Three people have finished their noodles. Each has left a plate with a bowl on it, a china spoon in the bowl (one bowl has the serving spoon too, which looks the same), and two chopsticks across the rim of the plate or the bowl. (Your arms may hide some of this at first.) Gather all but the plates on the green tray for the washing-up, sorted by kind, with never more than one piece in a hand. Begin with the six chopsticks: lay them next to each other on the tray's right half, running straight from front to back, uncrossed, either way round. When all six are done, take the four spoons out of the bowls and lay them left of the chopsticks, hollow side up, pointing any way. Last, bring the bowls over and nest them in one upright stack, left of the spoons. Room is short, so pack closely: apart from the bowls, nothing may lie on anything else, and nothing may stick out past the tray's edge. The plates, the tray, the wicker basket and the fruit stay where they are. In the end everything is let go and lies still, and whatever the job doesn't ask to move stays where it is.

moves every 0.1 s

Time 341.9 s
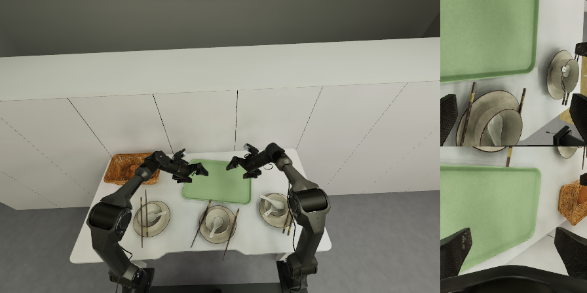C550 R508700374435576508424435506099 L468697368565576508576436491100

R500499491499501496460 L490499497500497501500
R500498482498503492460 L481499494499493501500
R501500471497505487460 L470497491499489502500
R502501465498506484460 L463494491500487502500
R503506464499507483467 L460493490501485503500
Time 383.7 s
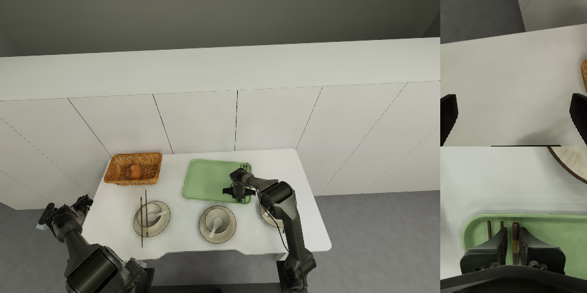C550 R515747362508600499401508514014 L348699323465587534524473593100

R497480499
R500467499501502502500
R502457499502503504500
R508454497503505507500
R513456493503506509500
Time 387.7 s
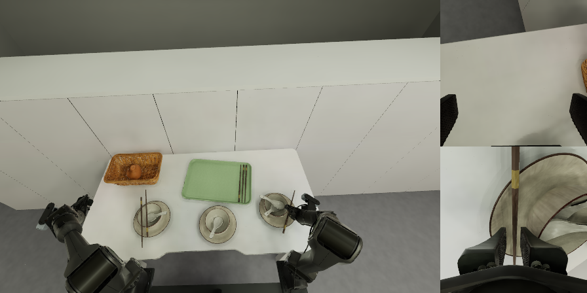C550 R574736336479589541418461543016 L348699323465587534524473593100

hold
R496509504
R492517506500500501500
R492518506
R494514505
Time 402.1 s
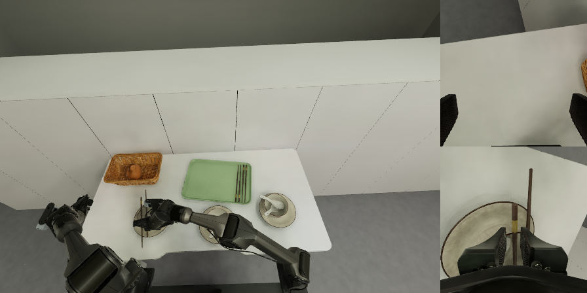C550 R409726320447585500417448480017 L348699323465587534524473593100

R490512497500499502500
R489515497
R490515496
R494509498
R497504499
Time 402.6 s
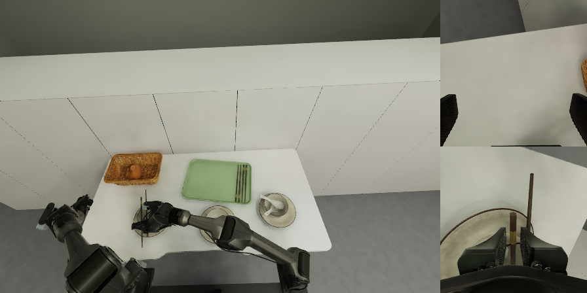C550 R406730319446584500418447479017 L348699323465587534524473593100

hold
hold
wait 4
R499501500500501500484
R499501500500501500484
R500500501500500500495
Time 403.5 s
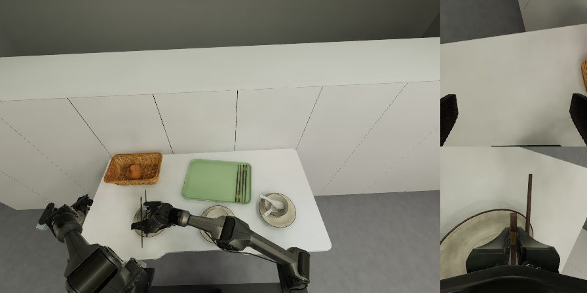C550 R406730319445584500418447480006 L348699323465587534524473593100

R500500501500500500495
R501500501500500500495
R501490501
R501480500
R504469501
R508463502500500498495
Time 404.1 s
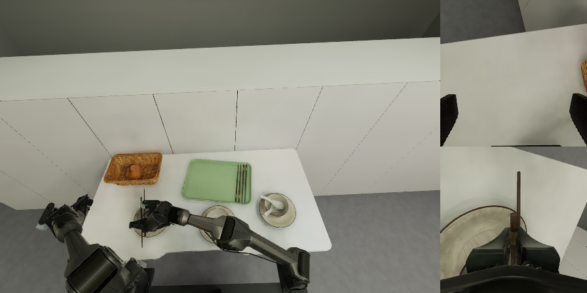C550 R405725319445584499418446480006 L348699323465587534524473593100

R521472509501502496495
R533481517502504495495
R540492521502505494495
R542497526503505494495
R542497526503505494495
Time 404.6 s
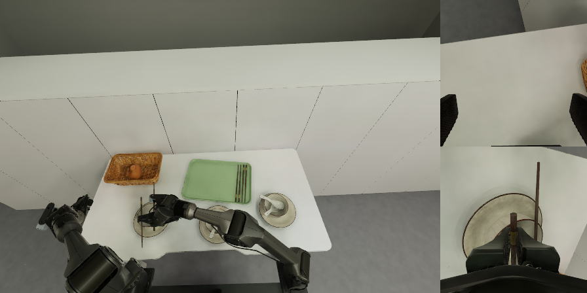C550 R418720323452588502413453484006 L348699323465587534524473593100

R542496525503504495495
R541496524503504495495
R541497523503504495495
R542498523503504494495
R542499523503504494495
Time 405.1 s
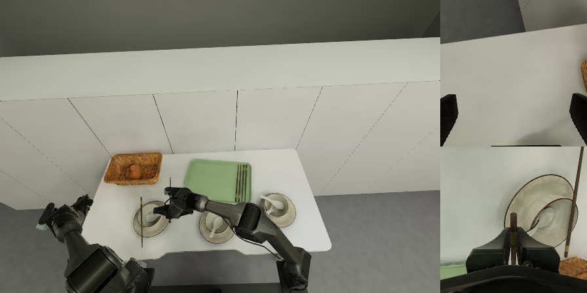C550 R434721332460591506409461489006 L348699323465587534524473593100

R542500523503503494495
R542500522502503494495
R543501522502504494495
R543501522502504494495
R543502521502504494495
